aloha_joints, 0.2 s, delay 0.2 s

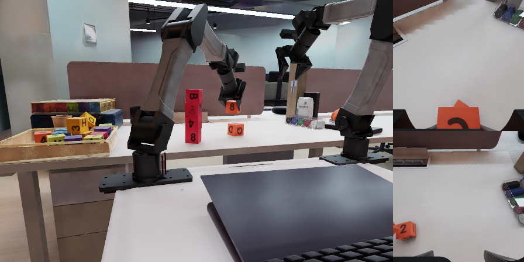R joints 0 72 78 -47 1 1, 330 -309 252, 75 -2 -66, -2 -100 1, 74. L joints -45 120 99 -18 -2 -2, 399 -91 120, 57 -53 -64, -68 -73 0, 46. Camera -504 339 212, 94 -28 -19, -28 -96 0
[-0.785, 2.092, 1.720, -0.314, -0.030, -0.030, 0.62, -0.003, 1.254, 1.360, -0.824, 0.021, 0.011, 1.00]

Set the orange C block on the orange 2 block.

[-0.786, 2.095, 1.688, -0.310, 0.001, -0.002, 0.41, -0.007, 1.273, 1.357, -0.810, 0.012, 0.008, 1.00]
